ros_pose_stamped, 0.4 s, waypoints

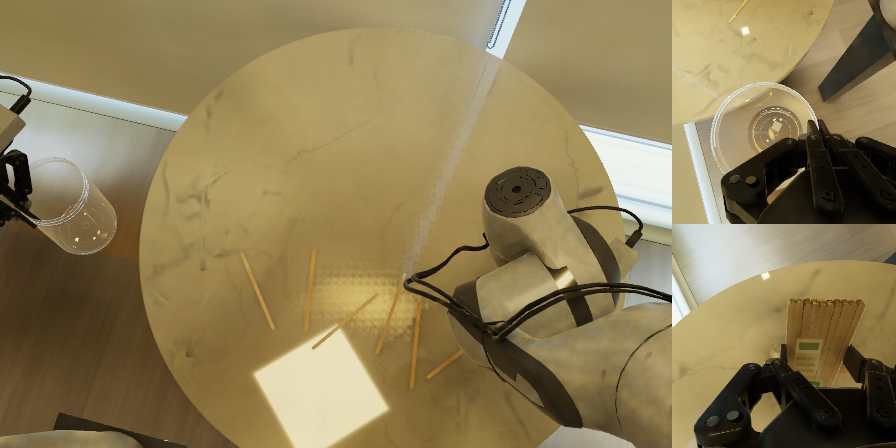R 382 -248 95, -10 -35 -93, -88 46 -7, 60. L 321 489 162, -17 -43 -88, -94 33 2, 5. Camera 116 -9 1099, 31 8 -95, 24 -97 0
right_pose: {position: {x: 0.3825, y: -0.2478, z: 0.0949}, orientation: {x: 0.503, y: -0.844, z: 0.124, w: 0.135}}
right_gripper: {position: 0.0600}
left_pose: {position: {x: 0.3210, y: 0.4886, z: 0.1622}, orientation: {x: 0.563, y: -0.791, z: 0.131, w: 0.201}}
left_gripper: {position: 0.0047}

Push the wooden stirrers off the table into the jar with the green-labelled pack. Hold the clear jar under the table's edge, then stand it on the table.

right_pose: {position: {x: 0.3080, y: -0.2663, z: 0.0927}, orientation: {x: 0.614, y: -0.743, z: 0.177, w: 0.201}}
right_gripper: {position: 0.0206}
left_pose: {position: {x: 0.3128, y: 0.4867, z: 0.0431}, orientation: {x: 0.550, y: -0.802, z: 0.132, w: 0.192}}
left_gripper: {position: 0.0004}
